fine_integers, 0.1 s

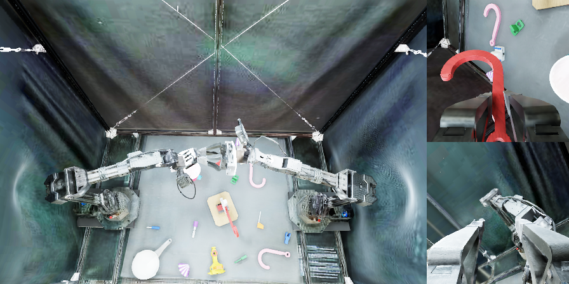R 81 51 520, 5 99 10, 82 2 -58, 35. L 167 67 268, 25 -65 -72, -19 69 -70, 12. Camera -219 16 1240, 44 -1 -90, 1 -100 1
8056,5148,51994,-13722,-6632,-8086,3540,16730,6688,26786,-4093,27386,-10976,1205

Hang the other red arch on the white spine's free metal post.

10403,3265,50861,-13593,-8717,-8218,3634,16829,6408,27445,-4196,27256,-11287,0
